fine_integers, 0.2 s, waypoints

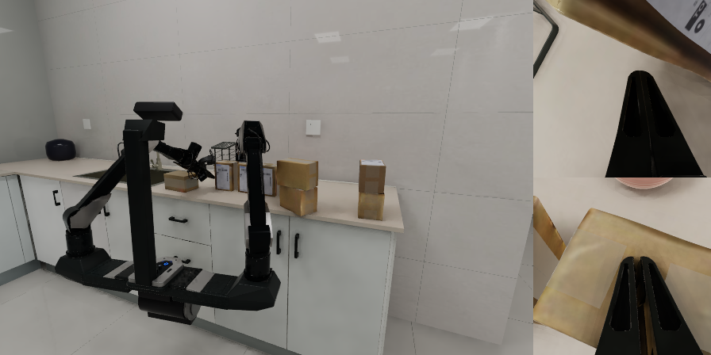R 522 -171 152, 88 12 -46, 13 -99 -1, 0. L 535 41 63, 71 -44 -56, -71 -40 -58, 0. Camera -737 -523 371, 95 20 -22, 21 -98 0
52199,-17145,15189,-26171,-1606,-15819,0,53531,4077,6321,-21152,16530,-14209,0

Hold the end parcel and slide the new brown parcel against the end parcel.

51921,-17006,13944,-26425,-1759,-15370,48,54060,4041,5652,-21012,16759,-14096,0
